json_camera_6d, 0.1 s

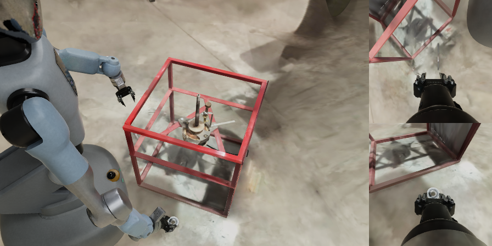R -60 504 1480, 41 25 88, 68 56 -48, 50. L -322 -115 1711, 17 58 80, -87 46 -15, 57. Camera 1469, 0 -65 -76
{"right": {"position": [-0.060, 0.504, 1.480], "rotation": [0.608, -0.791, -0.065, 0.678, 0.560, -0.477], "gripper": 0.050}, "left": {"position": [-0.322, -0.115, 1.711], "rotation": [0.453, 0.672, -0.586, -0.875, 0.461, -0.147], "gripper": 0.057}}

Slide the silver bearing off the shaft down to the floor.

{"right": {"position": [-0.058, 0.504, 1.480], "rotation": [0.609, -0.791, -0.067, 0.675, 0.560, -0.480], "gripper": 0.017}, "left": {"position": [-0.322, -0.115, 1.711], "rotation": [0.453, 0.672, -0.586, -0.875, 0.462, -0.147], "gripper": 0.058}}
